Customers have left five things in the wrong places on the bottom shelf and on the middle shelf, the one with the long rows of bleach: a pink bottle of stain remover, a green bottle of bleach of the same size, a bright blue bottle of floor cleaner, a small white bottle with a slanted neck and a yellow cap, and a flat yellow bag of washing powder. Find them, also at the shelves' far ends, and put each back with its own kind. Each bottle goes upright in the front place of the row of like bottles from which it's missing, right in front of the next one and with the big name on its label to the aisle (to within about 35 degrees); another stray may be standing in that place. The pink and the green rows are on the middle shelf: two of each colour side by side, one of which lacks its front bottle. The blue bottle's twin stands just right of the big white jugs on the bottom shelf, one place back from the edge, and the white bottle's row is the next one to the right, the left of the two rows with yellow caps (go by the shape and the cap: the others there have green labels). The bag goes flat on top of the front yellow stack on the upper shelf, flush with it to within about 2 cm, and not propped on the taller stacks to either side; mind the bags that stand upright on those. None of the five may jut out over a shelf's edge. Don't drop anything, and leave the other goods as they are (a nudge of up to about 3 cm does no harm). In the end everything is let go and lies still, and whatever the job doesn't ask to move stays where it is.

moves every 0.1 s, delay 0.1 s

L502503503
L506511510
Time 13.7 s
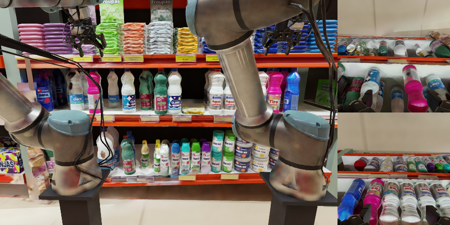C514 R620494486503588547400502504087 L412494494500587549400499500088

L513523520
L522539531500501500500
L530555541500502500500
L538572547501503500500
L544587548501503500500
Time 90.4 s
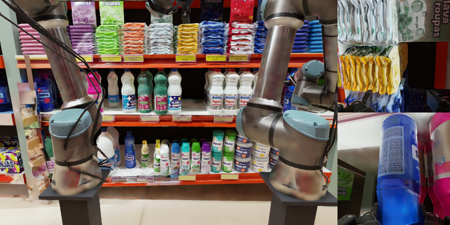C514 R672531536529531591404504529061 L524443511519524595505403524087

R500500499500500500460
R500500499500500500460
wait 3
R501499499
R501498498
R500498494
R500498490
R499498487
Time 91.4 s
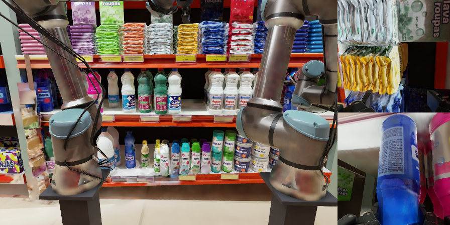C514 R672531534529532590404504529061 L524443511519524595505403524087

R499498484
R499498483
R499498483
R499498483
R499498482
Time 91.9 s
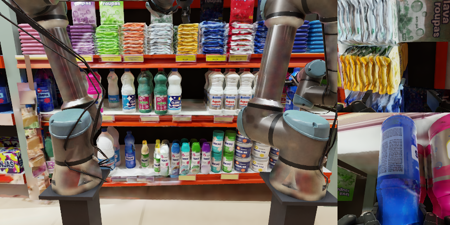C514 R672531529529532590404504529061 L524443511519524595505403524087

R498498482
R498499482
R498498482
R498498481
R499496480
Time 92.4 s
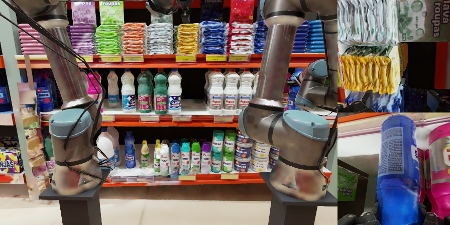C514 R672531524529532590404504529061 L524443511519524595505403524087

R499495479
R499494478
R498493477
R498493477
R497493477500501499490
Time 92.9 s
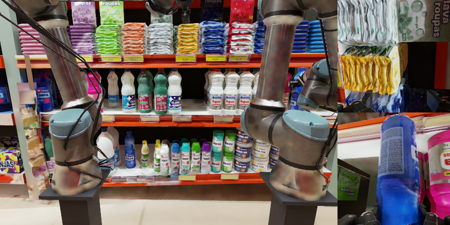C514 R672530517529532590404504529061 L524443511519524595505403524087

R495495477500505499490
R493496478500508499490
R491499479500513499490
R489501480500516499490
R487502482500518499490
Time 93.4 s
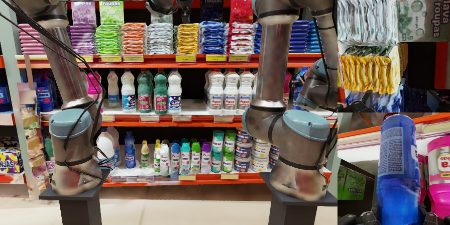C514 R671530510536532588407504537061 L524443511519524595505403524087

R486503484500519499490
R488502487500516499490
R488501488500515499490
R489501489500515499490
R489501489500514499490
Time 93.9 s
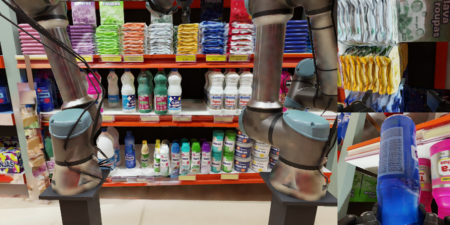C514 R667531505551533579415505553061 L524443511519524595505403524087

R492500492500511499490
R492500492500510499490
R493499493500510499490
R492500493500509499490
R492500494500509499490
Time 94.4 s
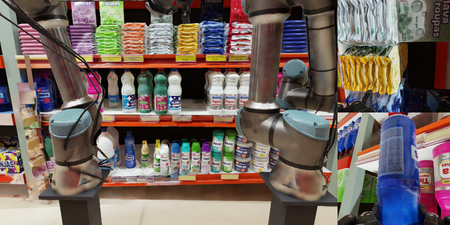C514 R665532503560533572422506562061 L524443511519524595505403524087

R493500495500508499490
R494500495501508499490
R495500495501507499490
R495500496501507499490
R495499496501506499490
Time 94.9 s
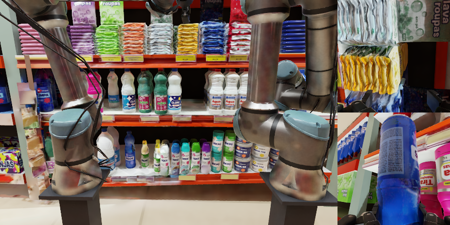C514 R663533501567533567428506569061 L524443511519524595505403524087

R495499497500505500490
R496499497500505500490
R496499498500504500490
R497499498500504499490
R497498498501504499490
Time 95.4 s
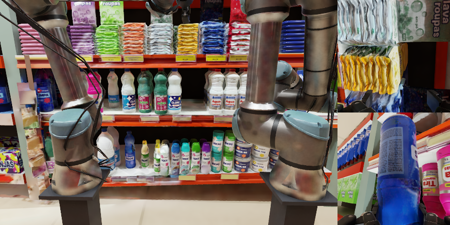C514 R662533499570533563432507573061 L524443511519524595505403524087

R497498499501504499490
R497498499501504499490
R497498499501504500490
R497498499501504500490
R497498499501504500490
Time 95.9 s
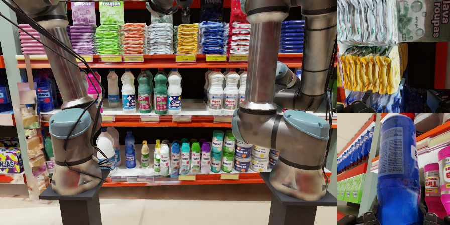C514 R661533498573533560435507576061 L524443511519524595505403524087

R497499499500504500490
R497499498500503499490
R497499499
R498499500
R499498500
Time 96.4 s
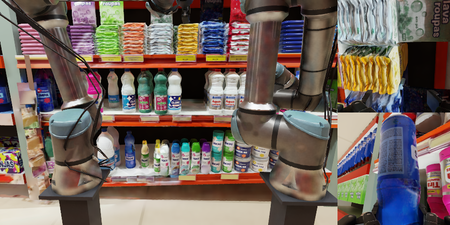C514 R660534497575533557438507578061 L524443511519524595505403524087

R499498501
R499498501
R499498501
R500498501
hold
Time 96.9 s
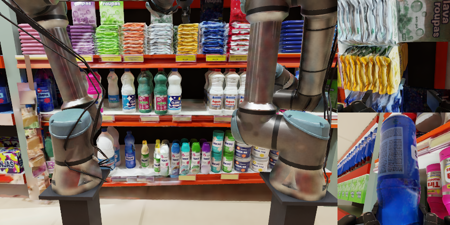C514 R660534498575533557438507578061 L524443511519524595505403524087

hold
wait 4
R496502502
R485507507500497501490
R468514515500493501490
R446522524500488502490
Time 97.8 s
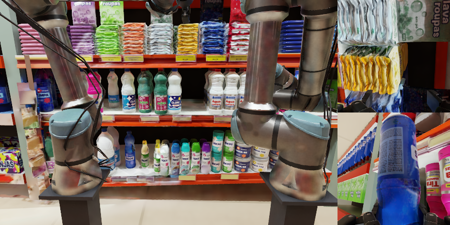C514 R659534499574533558437507577061 L524443511519524595505403524087

R423531529499483502490
R401538531499479502490
R381544528498475502490
R403536520498479502490
R391539512498477502490
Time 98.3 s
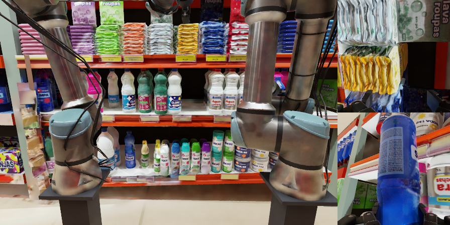C514 R632544508561534572422506563061 L524443511519524595505403524087

R382541503498475502490
R366545493498471502490
R392536490498477501490
R388537479498475501490
R388537469498475500490
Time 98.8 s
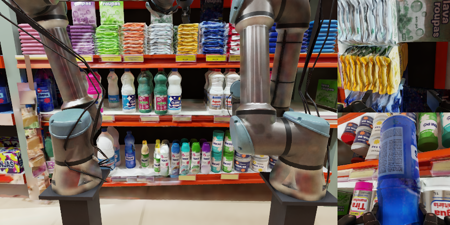C514 R598555508540537584409505541061 L524443511519524595505403524087

R384538458498473500490
R409530464498479500490
R414528458498479500490
R423525455498480500490
R429524453498480500490
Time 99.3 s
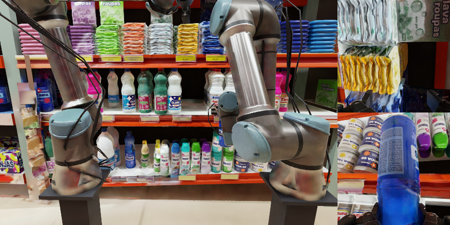C514 R568565497519538590402506518061 L524443511519524595505403524087

R439521456498483500490
R454516464499487500490
R471510475499491500490
R483506485499495500490
R492503491
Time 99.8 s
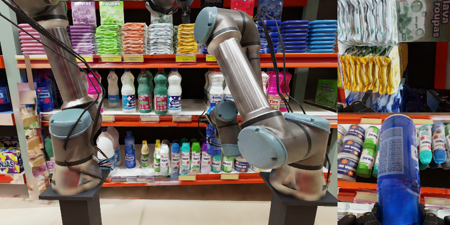C514 R553570486505540592400506503061 L524443511519524595505403524087

R496502495
R499502497
R500502498
R500501498
hold
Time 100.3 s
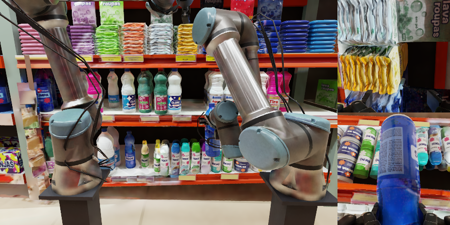C514 R552570485504540591400506502061 L524443511519524595505403524087

hold
R497502502
R489506509501498500490
R476514520501496500490
R459523531501493500490
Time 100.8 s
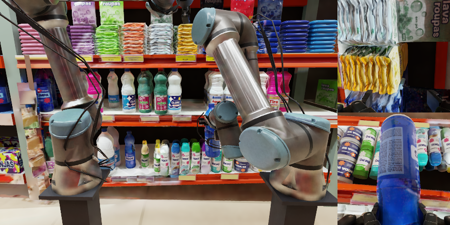C514 R551571486504540592400506501061 L524443511519524595505403524087

R441533542501490500490
R423542551501487500490
R406550557501485500490
R390557560502483500490
R411545546501486500490
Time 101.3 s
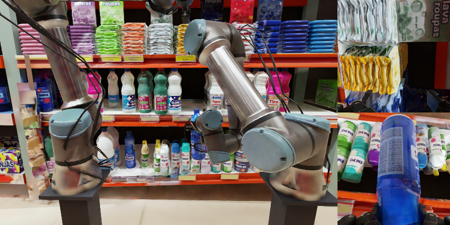C514 R530583500493539592401506489061 L524443511519524595505403524087

R401549544502485500490
R391553541502484500490
R412542531501487500490
R398548530502485500490
R387552526502484500490
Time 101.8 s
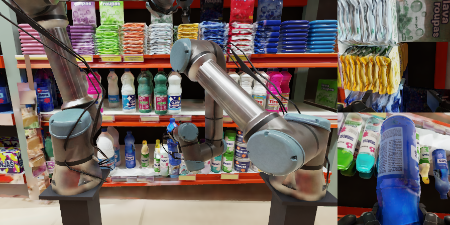C514 R500598512479538590404506474061 L524443511519524595505403524087

R408542519502487500490
R397546515502485500490
R391548510502484500490
R381551504502482500490
R405540502501486500490
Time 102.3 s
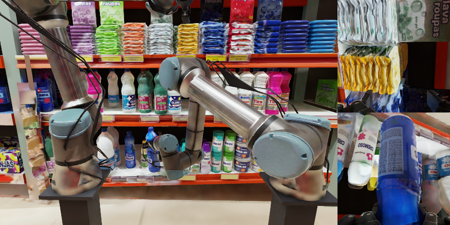C514 R468612517464536586409507460061 L524443511519524595505403524087

R405539496501486500490
R410537492502487500490
R411536488502487500490
R417533486502487501490
R430528486502489501490
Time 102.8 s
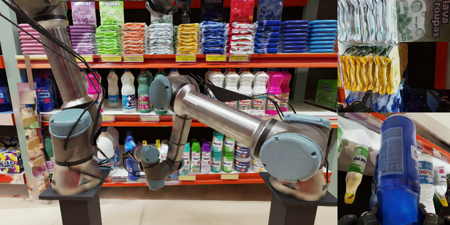C514 R440625515452535581416507447061 L524443511519524595505403524087

R448520488501492501490
R467513492501495500490
R481507495500497500490
R490503498
R495500500
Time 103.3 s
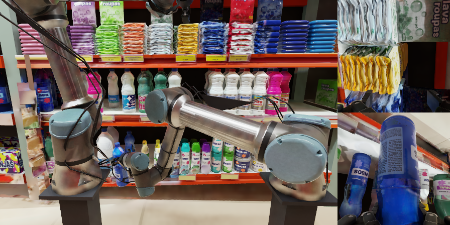C514 R428630511447534578419508442061 L524443511519524595505403524087

R497499501
R498499501
R498499501
hold
hold
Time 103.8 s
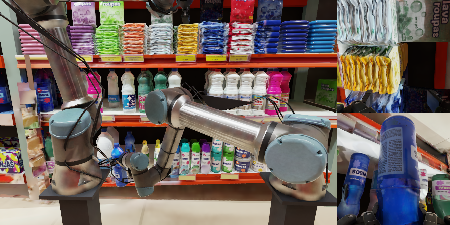C514 R427630511447534577419507441061 L524443511519524595505403524087

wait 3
R501500504
R501500507
R501500513
R502500519
R502501522
R502501524
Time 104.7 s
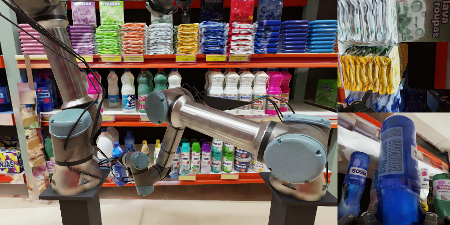C514 R427630514447534577420507441061 L524443511519524595505403524087

R502501525499500499490
R502501525
R502500526
R502500526
R502500526
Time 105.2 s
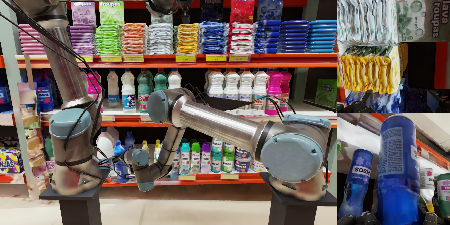C514 R428630522447535577420508441061 L524443511519524595505403524087

R502500526
R501501525
R501501525
R501501525
R502500526
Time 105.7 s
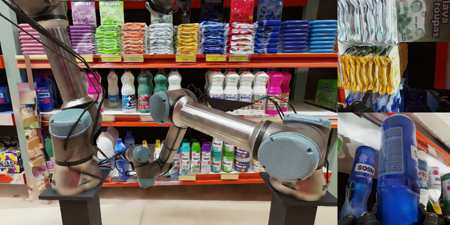C514 R428630529447535577420508441061 L524443511519524595505403524087

R502500526
R502500526
R502500525
R502501524
R501500520
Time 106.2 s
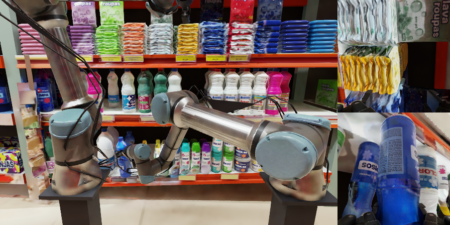C514 R428630537447535577420508441061 L524443511519524595505403524087

R501500518
R501500517
R501500516
R501500513
R501500512
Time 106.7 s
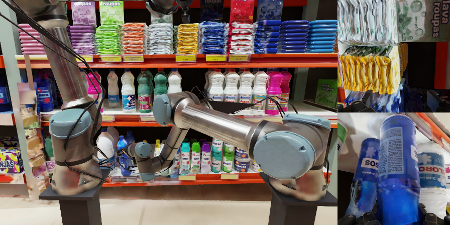C514 R428630542447535577420508441061 L524443511519524595505403524087

R501500512
R502500512
R502500511
R501500510
R501501509
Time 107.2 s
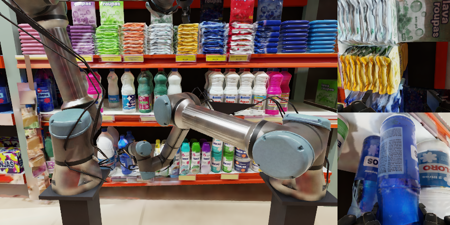C514 R428630545447535577420508441061 L524443511519524595505403524087

R501501509
R501501508
R501501508
R501501507
R501501506
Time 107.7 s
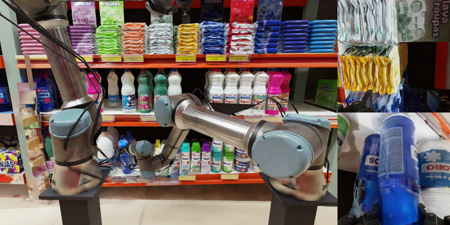C514 R428631547447535577420508441061 L524443511519524595505403524087

R501501506
R501501505
R501501505
R501502504
R501502504
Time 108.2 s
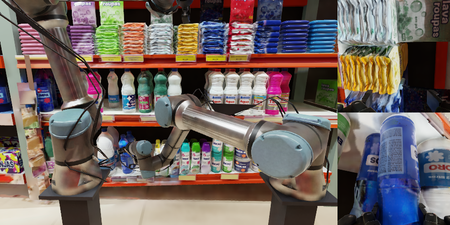C514 R428631548447535577420508441061 L524443511519524595505403524087

R501503504
R501503503
R501503503
R501503503
R501503503
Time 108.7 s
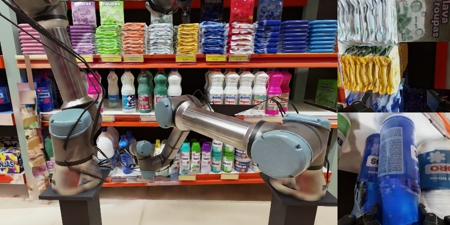C514 R428632549447535577420508441061 L524443511519524595505403524087

R501503503
R501502502
R501502502
hold
hold
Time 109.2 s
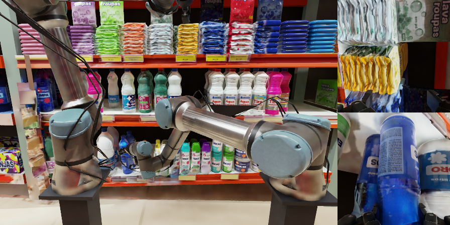C514 R428633550447535577420508441061 L524443511519524595505403524087

hold
R501501500500500500518
R501500499500500500518
R501500499500500500518
R501500499500500500518
R501501499499500500515
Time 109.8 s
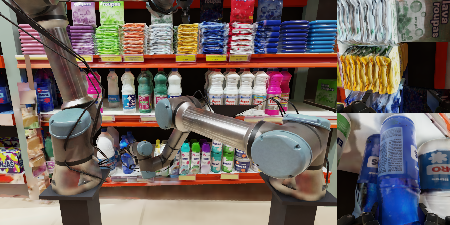C514 R429633550447535577420508441078 L524443511519524595505403524087

hold
R500500500500504500500
R500499501500509500500
R500499502501516501500
R500500501501521501500
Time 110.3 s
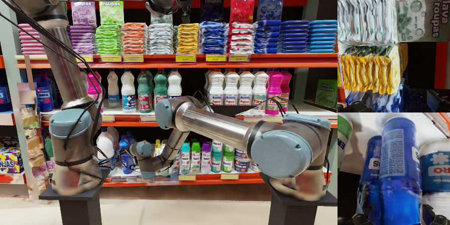C514 R429632550450535579417507445079 L524443511519524595505403524087

R501503501501525501500
R502503501502527501500
R502503501502529501500
R502503500502529501500
R503502499502530501500
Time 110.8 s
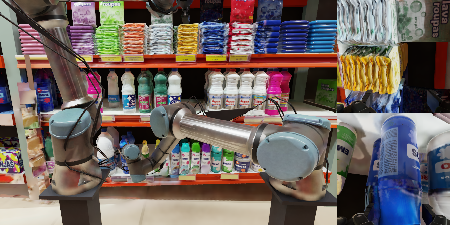C514 R430633551473534590405507469079 L524443511519524595505403524087

R503501498502530502500
R503500498502530502500
R504500497502530501500
R503500497502527501500
R503500497502524501500
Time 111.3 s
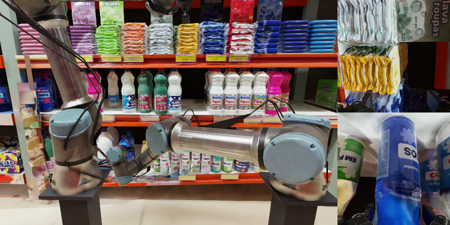C514 R431634552502532595400506501079 L524443511519524595505403524087

R502499497502517500500
R501499497501510500500
R500500497501505500500
R500500498
R499501498
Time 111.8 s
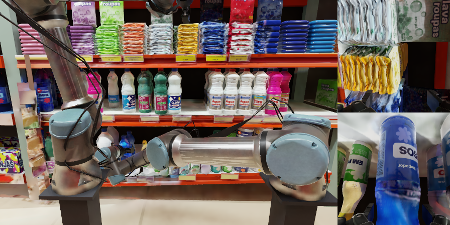C514 R432633551515531594401505514079 L524443511519524595505403524087

R499501498
R499501498
hold
hold
hold
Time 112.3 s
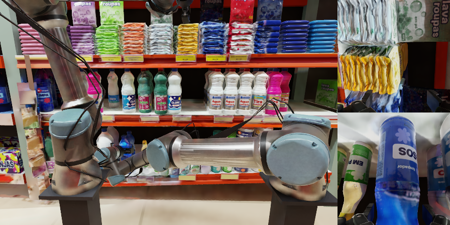C514 R431633551516531594401505515079 L524443511519524595505403524087

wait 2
R501500501
R501500501
R502499501500500500460
R502498501500500500460
R502497501500501500460
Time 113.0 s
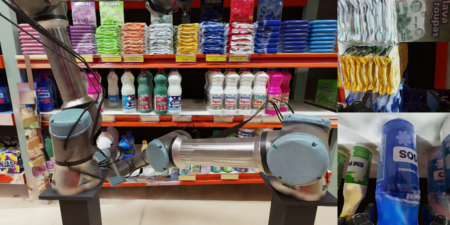C514 R432634551515531594401506514079 L524443511519524595505403524087

R501496502
R501497502500501501460
R501497502500501501460
R501497502500500501460
R500497501500500500460
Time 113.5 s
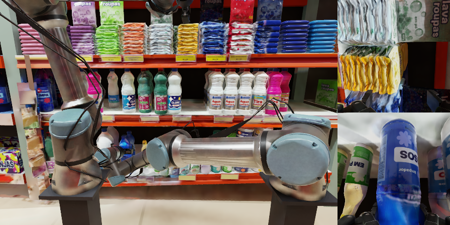C514 R432634551516531594401505515063 L524443511519524595505403524087

R500493501500498500490
R499490501500497500490
R498490501500489500490
R497491500500481501490
R497494500499474500490
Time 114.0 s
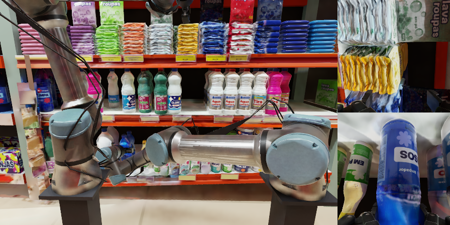C514 R432633551511532594401505510063 L524443511519524595505403524087

R497495499499470500490
R497496498499468500490
R497496498500467500490
R497496498500466501490
R497496497500466501490
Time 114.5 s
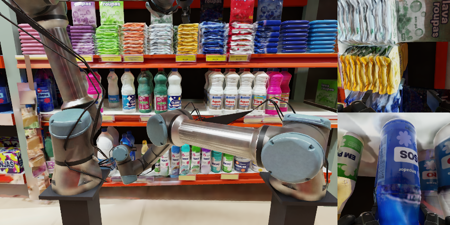C514 R431633551481533592403505478063 L524443511519524595505403524087

R497496497500466501490
R497496497499466500490
R498498497500473500490
R498499497500481500490
R498500498500487500490
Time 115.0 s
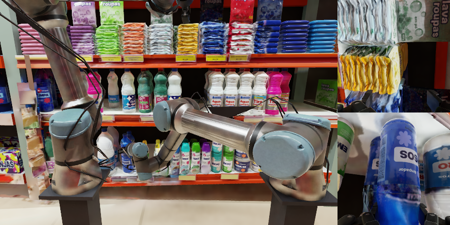C514 R431632551452534581415504448063 L524443511519524595505403524087

R498501498500492500490
R498501499500494500490
R498502500501495501490
R498501500501496501490
R498501500
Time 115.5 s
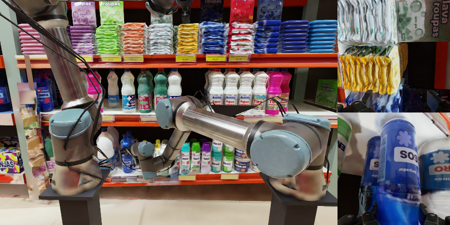C514 R430633551446534577419504442063 L524443511519524595505403524087

R499502499
R499503499
R499502499
R499502499
R499502499
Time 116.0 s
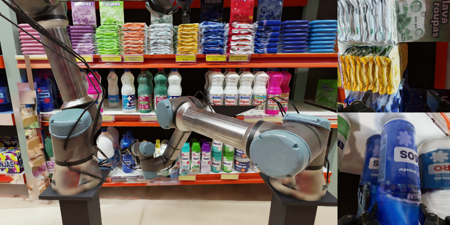C514 R430633551445534576420504441063 L524443511519524595505403524087

hold
R500501499500500500514
R500500499500500500514
R500499499500500500514
R500499499500500500514
